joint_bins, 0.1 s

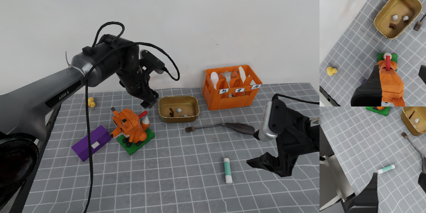R joints 13 63 -44 27 57 -64, 212 -174 220, 23 44 -87, 88 -47 0, 69. L joints -25 106 -91 4 59 17, 405 105 212, 32 -10 -94, -73 -66 -18, 69. Camera 11 42 616, 66 2 -75, -1 -100 -3

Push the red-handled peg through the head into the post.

128 128 128 128 128 128 178 128 128 128 128 128 128 178
